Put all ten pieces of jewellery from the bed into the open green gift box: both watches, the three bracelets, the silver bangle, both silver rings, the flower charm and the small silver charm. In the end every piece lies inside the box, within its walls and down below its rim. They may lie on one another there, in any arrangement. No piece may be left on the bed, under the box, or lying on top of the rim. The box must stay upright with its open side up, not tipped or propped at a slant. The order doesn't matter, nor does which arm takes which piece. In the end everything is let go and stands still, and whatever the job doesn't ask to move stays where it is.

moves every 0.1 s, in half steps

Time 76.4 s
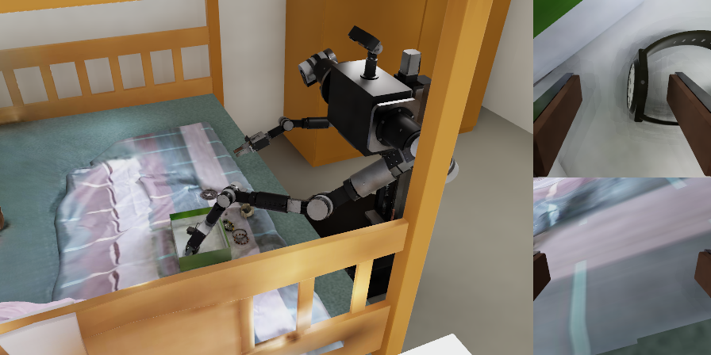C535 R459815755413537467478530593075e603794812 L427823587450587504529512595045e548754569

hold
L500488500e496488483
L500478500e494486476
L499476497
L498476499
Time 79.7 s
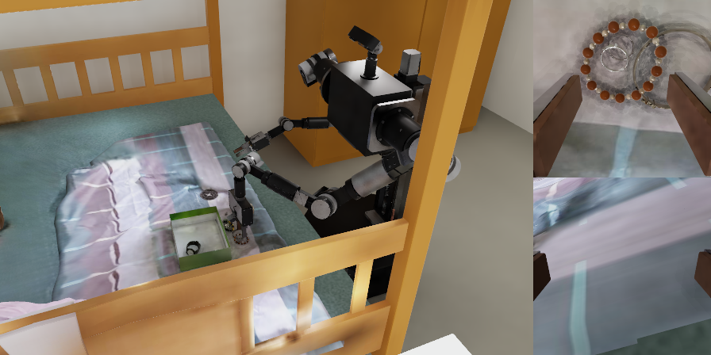C535 R459815755413537467478530593075e603794812 L476822613500600500456500590045e553764584

hold
hold
L496510499500500500513
L495520496500500500513
L497522497500500500516e495494474
L497524497500500500512e492490467
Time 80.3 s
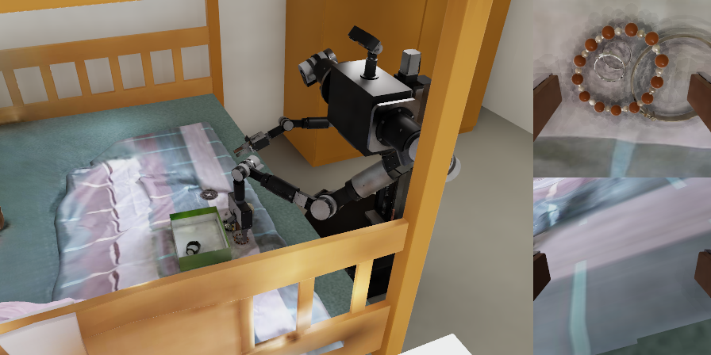C535 R459815755413537467478530593075e603794812 L476825613500600500455500589067e553763582

L497522492
L500522496
L501518498
L500514500e493490480
L500508500500500500460e493490480
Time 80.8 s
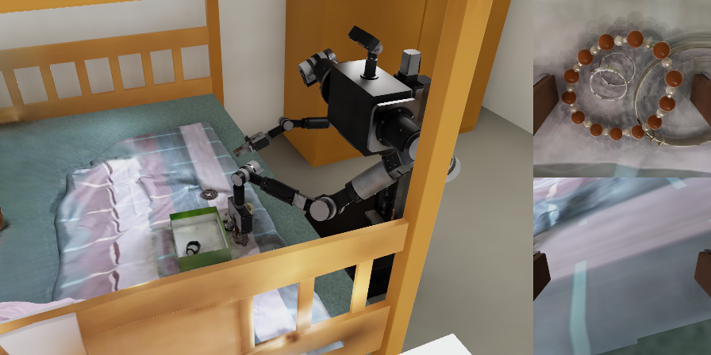C535 R459815755413537467478530593075e603794812 L475831613500600500455500589063e552762578

L500500494500500500460
L500500500500500500460
L500500500500502500460
L500500500500500500460
L500490500
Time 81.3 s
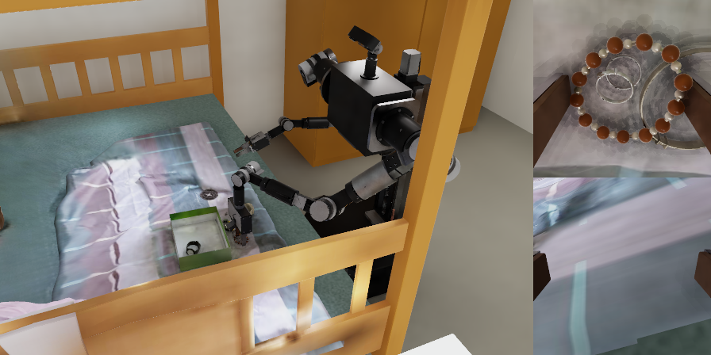C535 R459815755413537467478530593075e603794812 L475830612500600500455500589056e552762577

L500478500
L498474499
L498474499
L499476502e489482483
L499476502e488482480
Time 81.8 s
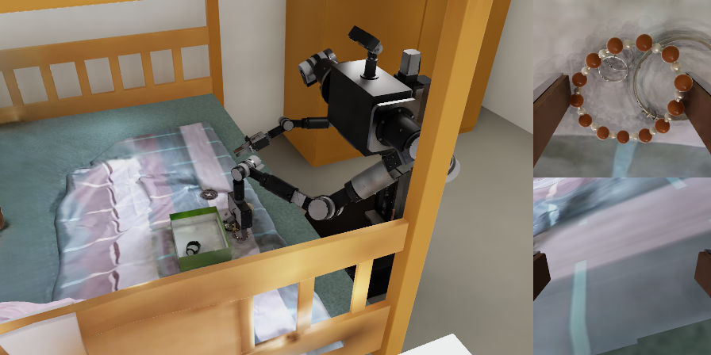C535 R459815755413537467478530593075e603794812 L476824612500600500455500589056e550759575

L498474495
L498474499
L500474500
L500474500
L498486499
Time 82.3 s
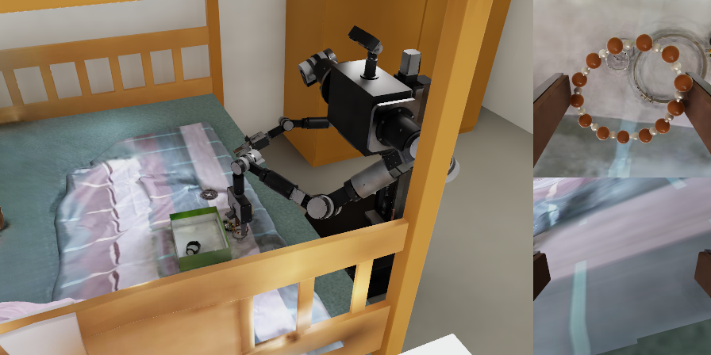C535 R459815755413537467478530593075e603794812 L475817612500600500455500589056e549756574

hold
hold
hold
L472472483500502504490e487476495
L416406446501500513490e464420482
L384356422502500518490e451378477
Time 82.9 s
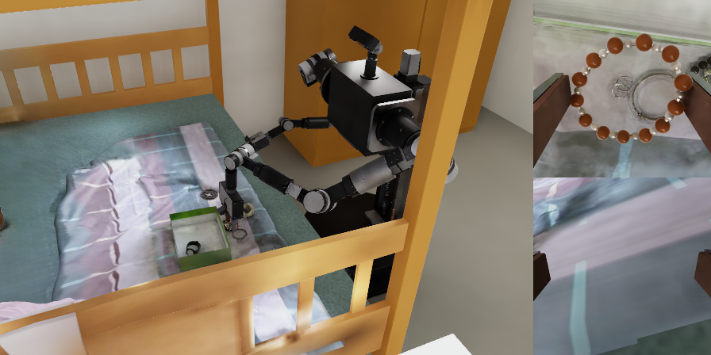C535 R459815755413537467478530593075e603794812 L463803604494600501456496590056e545747571

L412376440501500513490e465398484
L465442475500500506490e487456495
L495490496
hold
hold
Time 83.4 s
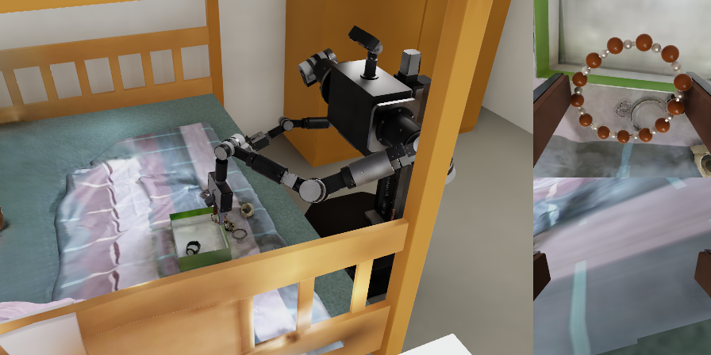C535 R459815755413537467478530593075e603794812 L456792599489599501456494590056e541737570

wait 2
L493520497501500503490e503508499
L478572491502498507490e508528501
L468624483501498509490e516548504
L472648478500500511490e520556504
L483636478500500511490e521556502
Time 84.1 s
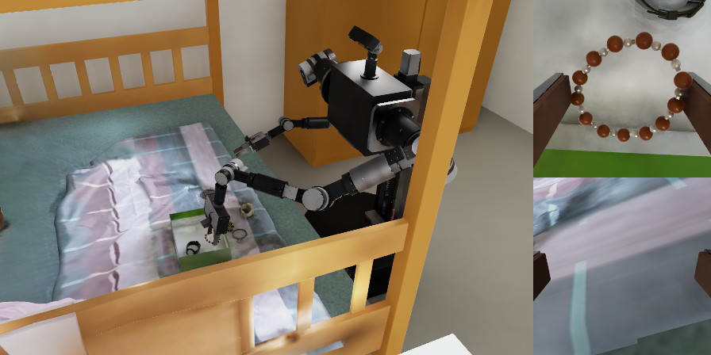C535 R459815755413537467478530593075e603794812 L449815596481598502456490589056e544745570

L496592483500500506490e514536501
L502534494e506512502
L503506499
hold
hold
hold
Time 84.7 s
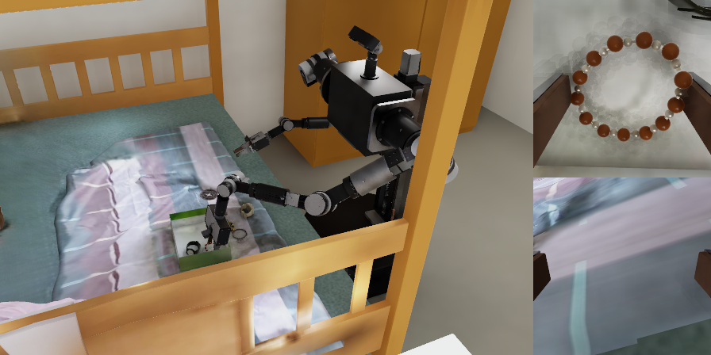C535 R459815755413537467478530593075e603794812 L448827594478598502457488589056e546750570

L500500500500500500514
L500500500500500500512
L500492500500500500506
L500484500
L498490499e494488493
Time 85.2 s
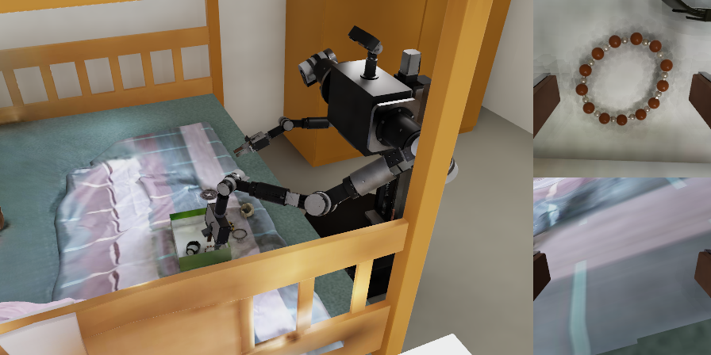C535 R459815755413537467478530593075e603794812 L448825594478598502457488589069e546750569

Le496488494
hold
hold
hold
L511472517497514497500e496490500
L535416552493544491500e491476496
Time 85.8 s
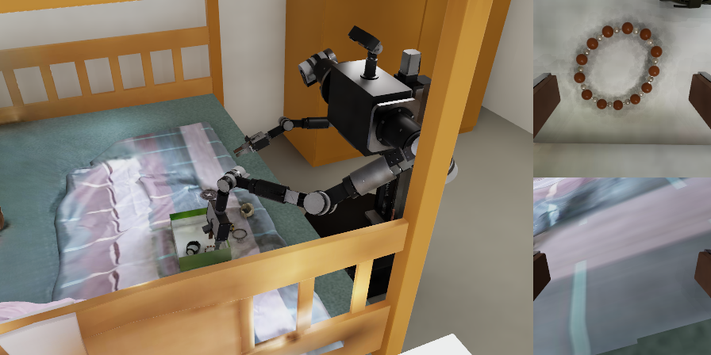C535 R459815755413537467478530593075e603794812 L451819597481598502466491594069e545747568

L558380572489566489500e488468493
L552406555490552492500e492476493
L522462521497520497500e496488499
L501494503
hold
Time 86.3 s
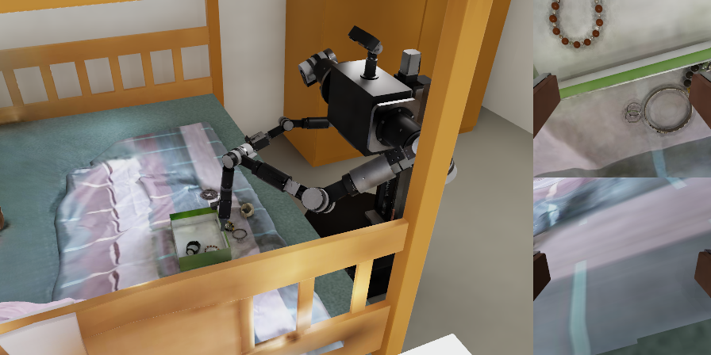C535 R459815755413537467478530593075e603794812 L459804606487599502494497600069e543743567

hold
hold
L537534549497524497500e508524514
L614594637492568488500e524568544
L634600647493574484500e527572551
L567546569498534493500e516534526
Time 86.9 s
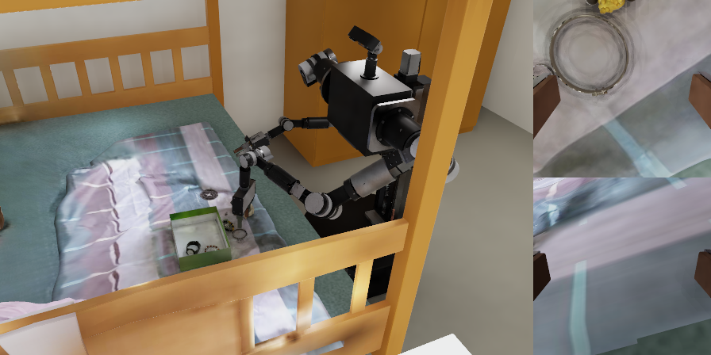C535 R459815755413537467478530593075e603794812 L478819628495600502533500595069e547753574

L512508513
hold
hold
hold
L496510499500498500486
L492520499500498500486
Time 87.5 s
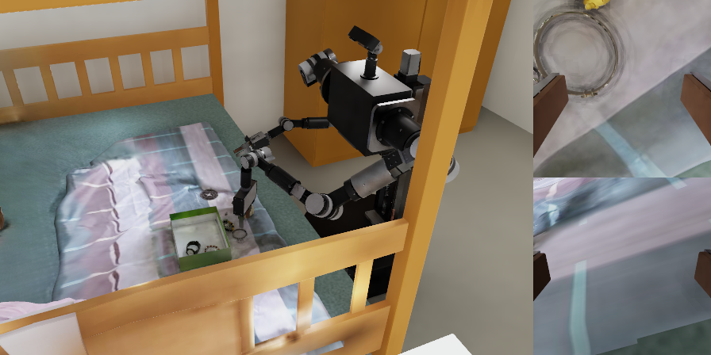C535 R459815755413537467478530593075e603794812 L478821629495600502533500594058e548755575

L492522499500498500482e511520528
L492522499500498500485e513524533
L492524503501500498481
L491522501501500498484
L494522500500500500494
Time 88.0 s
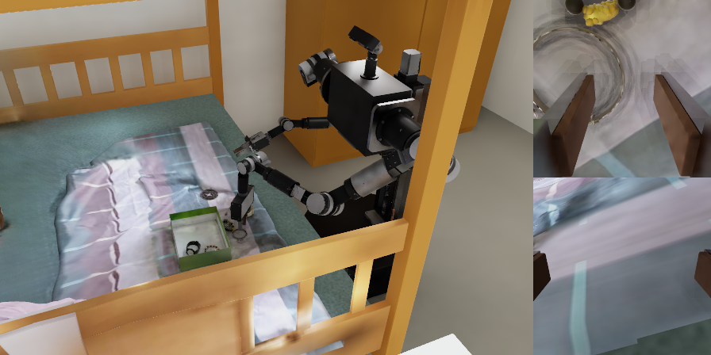C535 R459815755413537467478530593075e603794812 L476827628495600502532500595031e549757580

L498524499e510516519
L500514500e510516519
L501508503
L500510500
L500508500500500500471
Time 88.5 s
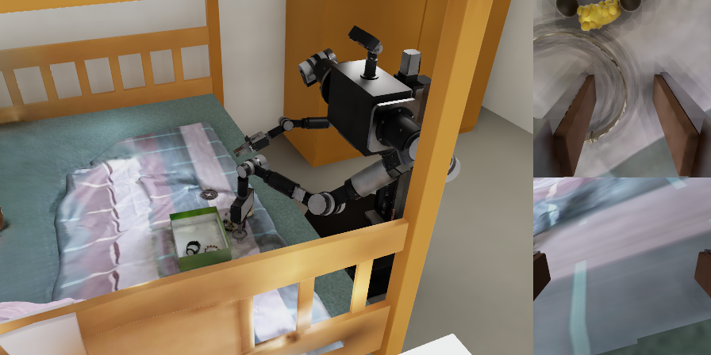C535 R459815755413537467478530593075e603794812 L475831628495600502532500595019e551760583

L500502500500500500471
L500500500500500500493
hold
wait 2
L500490500
L500480500
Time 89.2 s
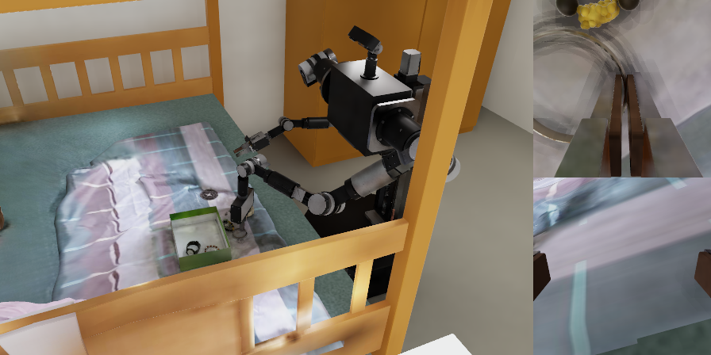C535 R459815755413537467478530593075e603794812 L475830628495600502532500595003e551760583

L500476500
L500476500
L500478500
L497478501e500498506
L497476501e498496506
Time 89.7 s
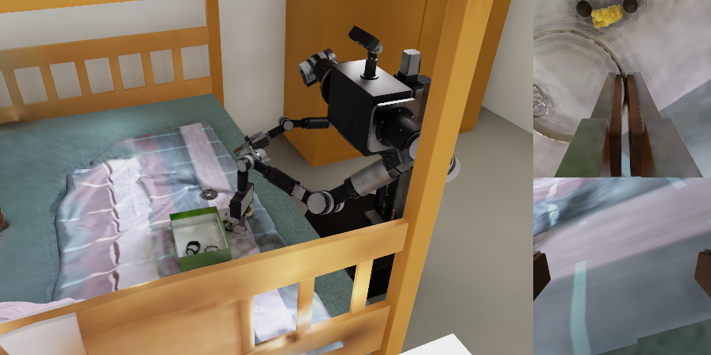C535 R459815755413537467478530593075e603794812 L475824628495600501532500595003e550759583

L501476503
L500488500
hold
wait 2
L481464477499498502499e488480487
L442382430502498507499e467436459
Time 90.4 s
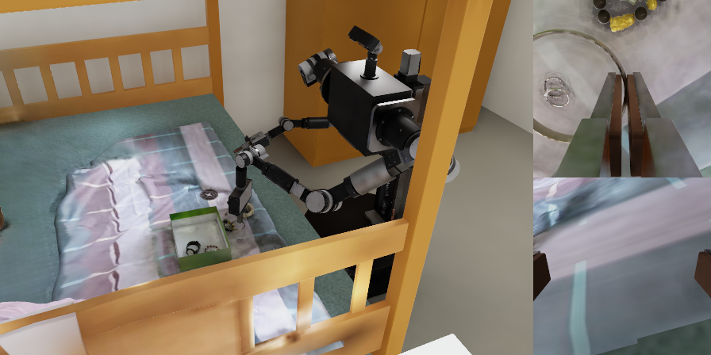C535 R459815755413537467478530593075e603794812 L472814624494600502531500595003e548755581

L420320402501500513499e459404441
L440346423499500513499e469418453
L476434469e488466480
L495486496
hold
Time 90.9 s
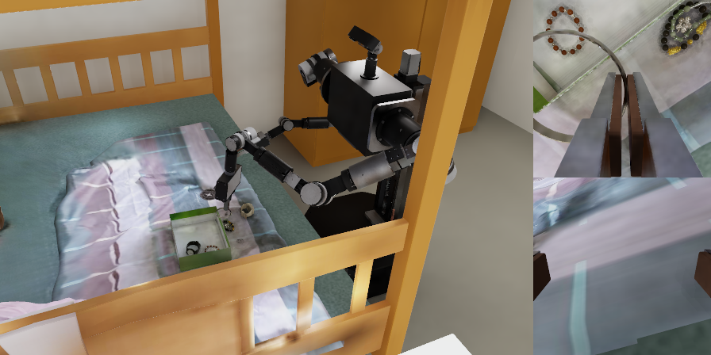C535 R459815755413537467478530593075e603794812 L462790612487599502531502595003e542741573

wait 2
L491516494e501504496
L473554481503500503499e504512495
L457596462502500505499e509522493
L454624443498498506499e509524493
L460628433497500507499e510526491
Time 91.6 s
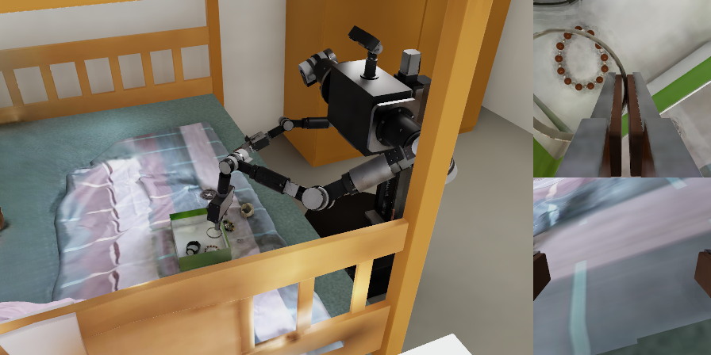C535 R459815755413537467478530593075e603794812 L453809604483598503531503595003e544745571

L474610436496502505499e509524493
L489570457e505512498
L498526484e503506499
hold
hold
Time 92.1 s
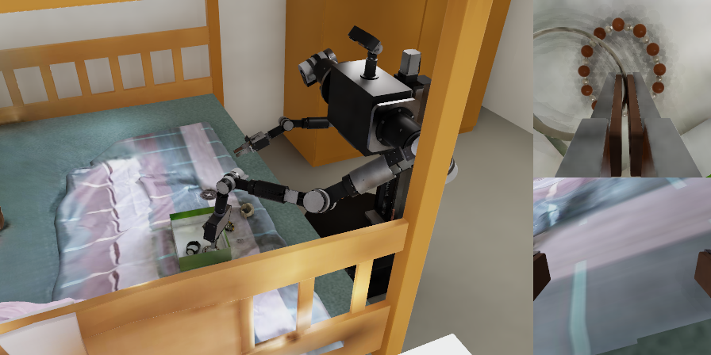C535 R459815755413537467478530593075e603794812 L449825595481598501531505595003e545748571

hold
hold
L500498500499500502531
L500498500499500502531
L500494500500500500513
L500484500
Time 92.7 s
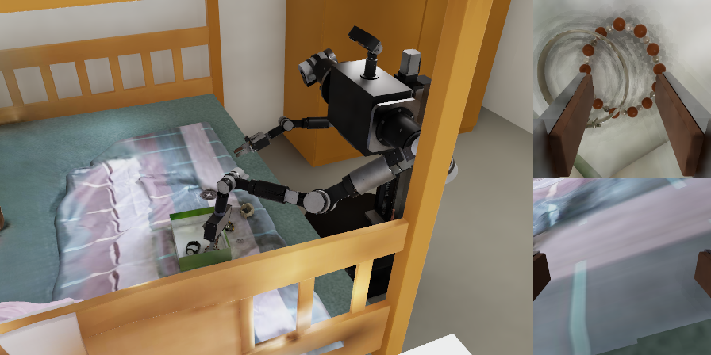C535 R459815755413537467478530593075e603794812 L450824595481598501532505595033e545748570

L500488500
hold
hold
hold
L504486506501498498500e499498497
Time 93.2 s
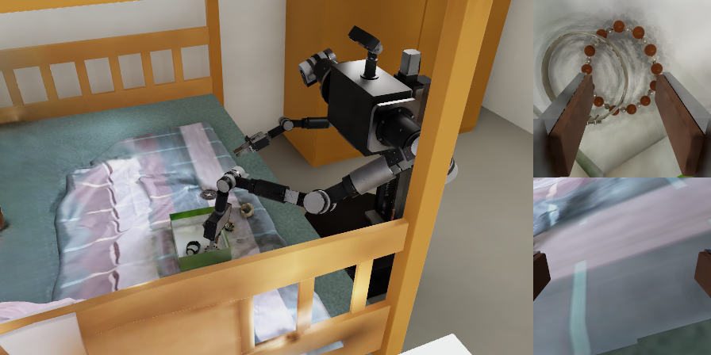C535 R459815755413537467478530593075e603794812 L450822595481598501531505595033e545748570

L516450515502494494500e494488498
L527414524504490491500e493480495
L537398525502490490500e491476494
L537404521501492492500e491478494
L523438511500496496500e494484498
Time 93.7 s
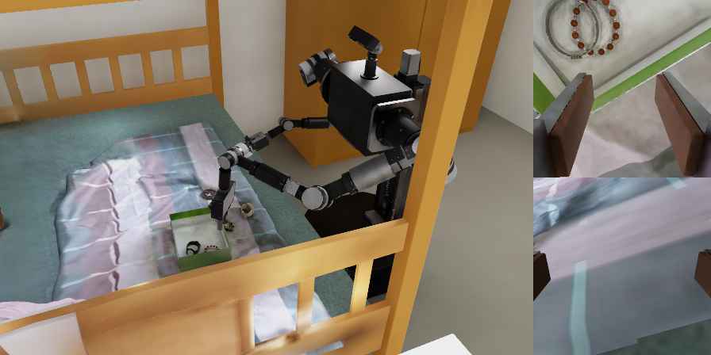C535 R459815755413537467478530593075e603794812 L459801600490599501524501597033e543743569

L507476503e498492499
L500496500
hold
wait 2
L519530512500496496500e507522505
L568598540501488487500e529574514
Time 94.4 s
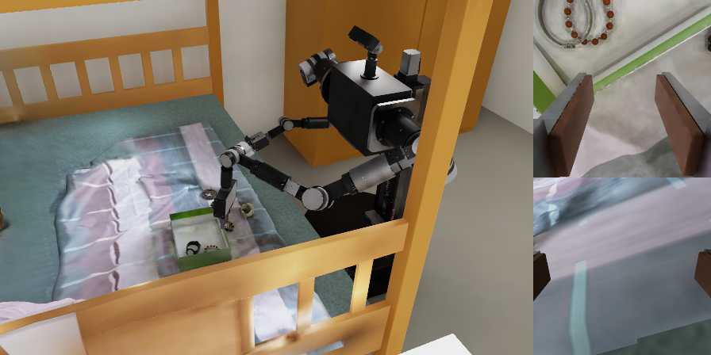C535 R459815755413537467478530593075e603794812 L463805603493600501521501598033e544746570

L605638561500486483500e548608521
L590608550499490487500e542586519
L540544524500496496500e520536508
L509510506
hold
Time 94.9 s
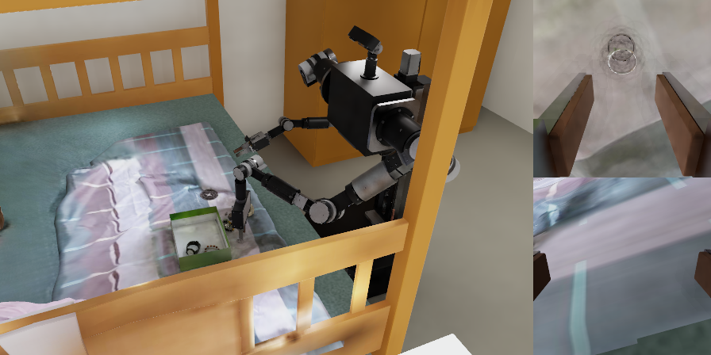C535 R459815755413537467478530593075e603794812 L477822611500600500515500599033e551760572

hold
hold
L498510499500498500500
L496520499500494500500
L498522499500494500500
L497524501500494500500
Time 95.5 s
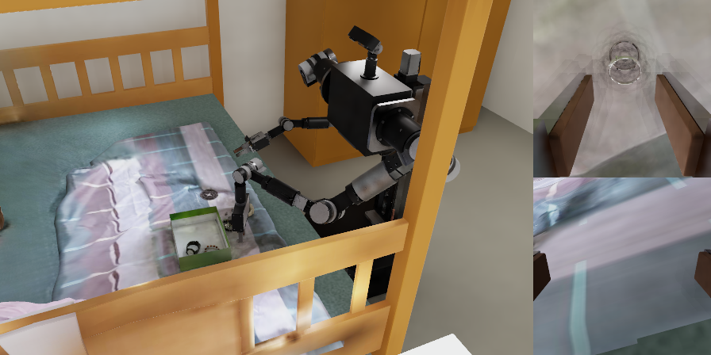C535 R459815755413537467478530593075e603794812 L477826611499600500512500599033e552761573

L497524501
L500522500
L502512501
L502508501
L500512500
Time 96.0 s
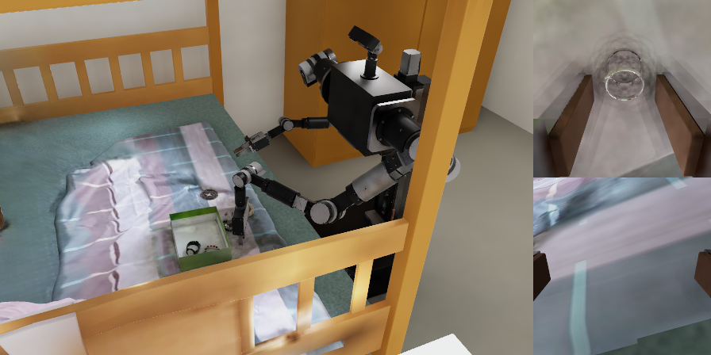C535 R459815755413537467478530593075e603794812 L476831611499600500510500600033e552762574

L500508500501500498480
L500500500501500498480
L500500500500500500493
L500500500500500500494
L500504500501500498494
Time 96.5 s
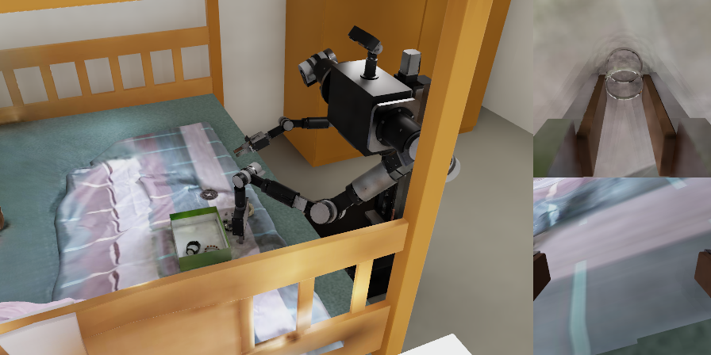C535 R459815755413537467478530593075e603794812 L476831611500600500510500600019e552762574

L500502500500500500494
L500500500500500500504
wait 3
L500490500
L500478500
L500474500
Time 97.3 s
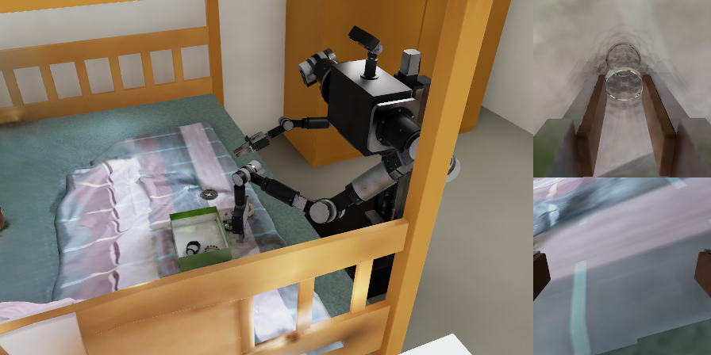C535 R459815755413537467478530593075e603794812 L477828611500600500510500600019e552762574

L498474499500500504500
L498474499
L498476499500500504500
L494476498
L493478495501500503500
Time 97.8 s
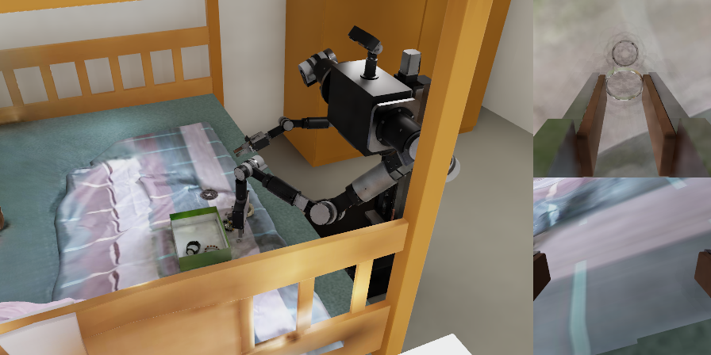C535 R459815755413537467478530593075e603794812 L476821610497600501510500599019e552761571

L488478491500500504500e494486483
L487480489e492486482
L485480488500498504500
L485482490
L485482488500500504500
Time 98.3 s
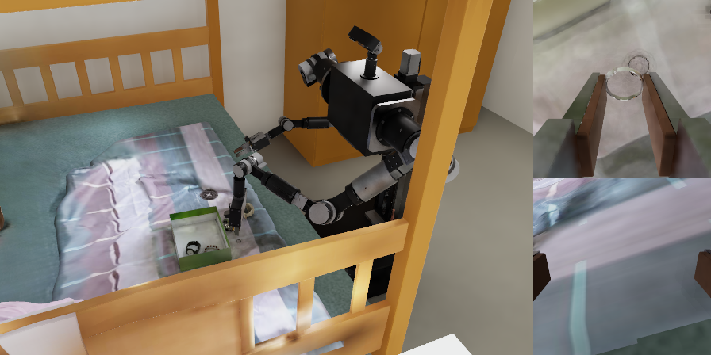C535 R459815755413537467478530593075e603794812 L472816607493600501509500600019e550758568

L485480488
L485482488500500504500
L485482490
L485482490499500502500
L483482489500500504500
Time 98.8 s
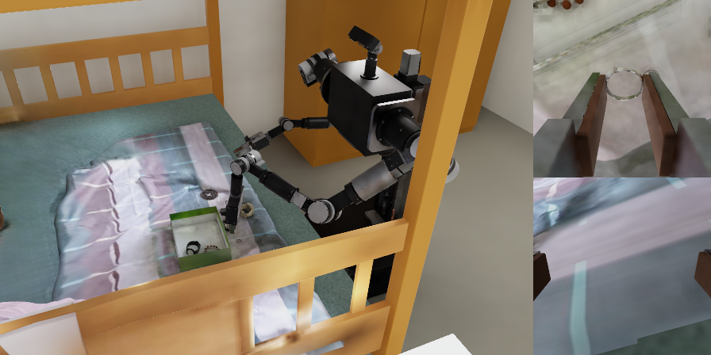C535 R459815755413537467478530593075e603794812 L468812605490599501510500600019e549756567

L485482490
L485482488500500504500e493482484
L485482488e494482483
L486482486499500504500
L485480488
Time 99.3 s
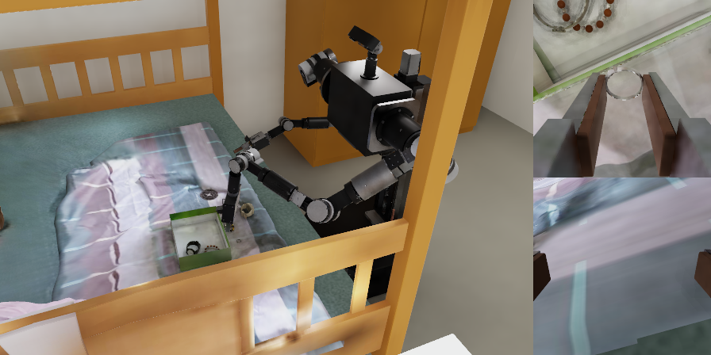C535 R459815755413537467478530593075e603794812 L464807602486599501510500600019e548752563

L485480490501500503500
L485482490500500504500
L485482488500500504500
L492490493
L496498499
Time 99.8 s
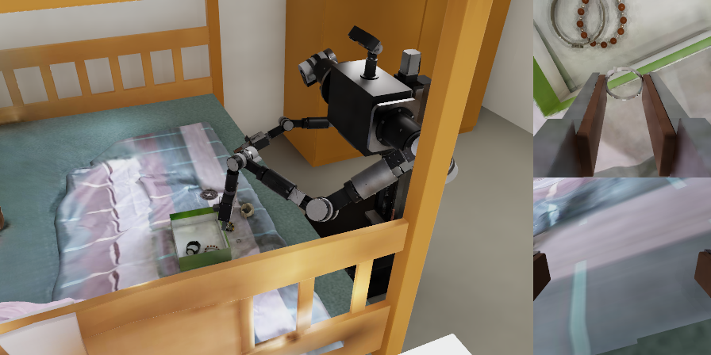C535 R459815755413537467478530593075e603794812 L461803599483599502510500600019e547750562

L500500500
hold
hold
hold
L491512496e499498504
L470546488e496498509
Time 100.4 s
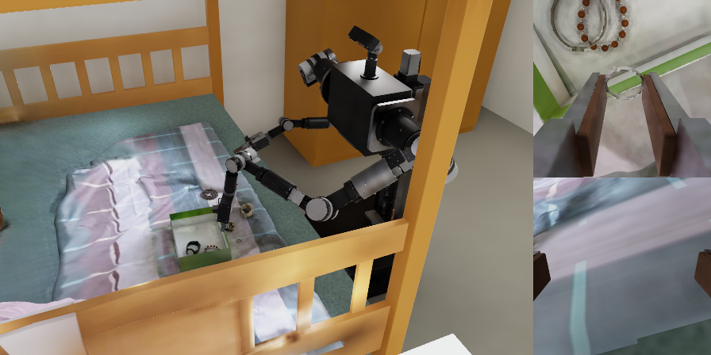C535 R459815755413537467478530593075e603794812 L460804599483599502510500600019e547750562

L454580475501500503500e496498516
L454596463499500504500e497500518
L467590459e497498518
L483558472497500501500e497498512
L495520490e500502500
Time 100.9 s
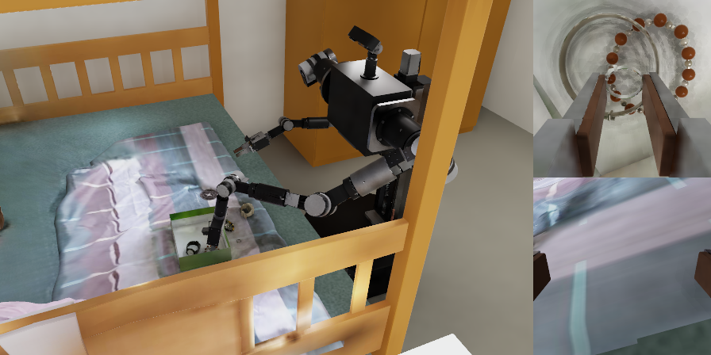C535 R459815755413537467478530593075e603794812 L450825590480598501510501600019e546749567

L501504498
hold
hold
hold
L500498500500500500514
L500498500500500500514
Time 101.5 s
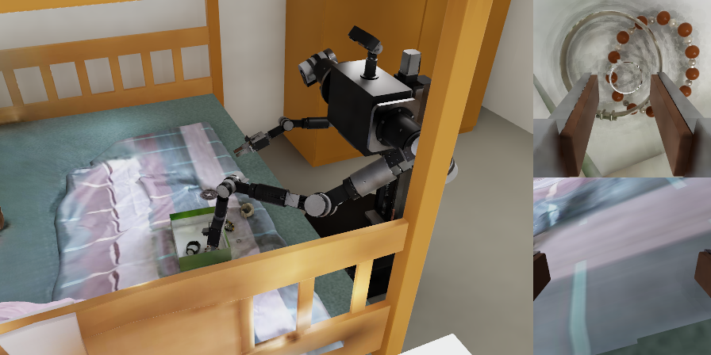C535 R459815755413537467478530593075e603794812 L450825590480598501510501600027e546749567

L498492499500500500505
L498484499
L500490500
hold
hold
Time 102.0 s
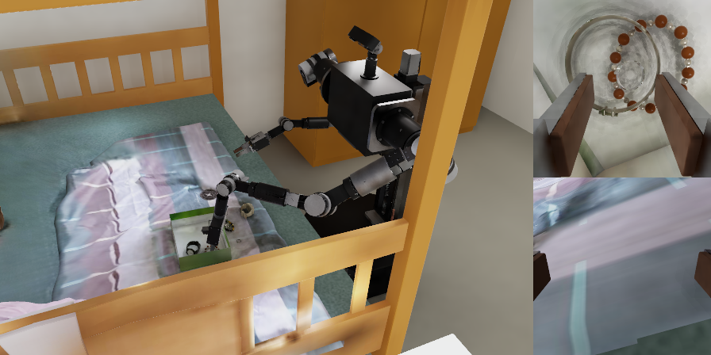C535 R459815755413537467478530593075e603794812 L450824590480598501510501600032e545748566

hold
L505484509e499498497
L519448527502500494500e497492497
L540414541503502488500e492482499
L548394547500504489500e491478494
L548404536499504491500e493482495
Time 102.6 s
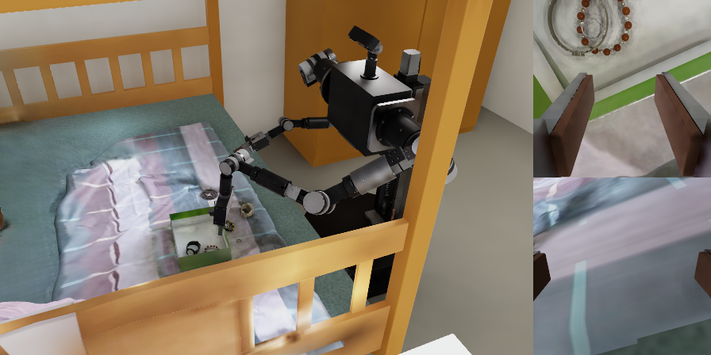C535 R459815755413537467478530593075e603794812 L459804599489599501511500599032e544745565

L533438519500504496500e497488497
L510476508e498494499
L499496502
hold
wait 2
L524550520498500493500e508524514
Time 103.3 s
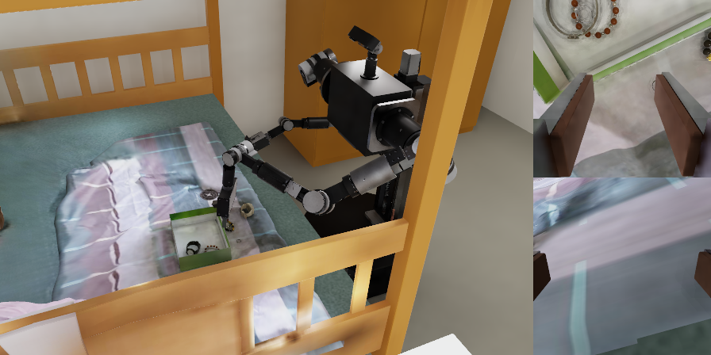C535 R459815755413537467478530593075e603794812 L462799600490599502513500599032e544744565

L573638561497504481500e526572538
L583648567498506482500e531580542
L543570532499502491500e517540517
L510512506
hold
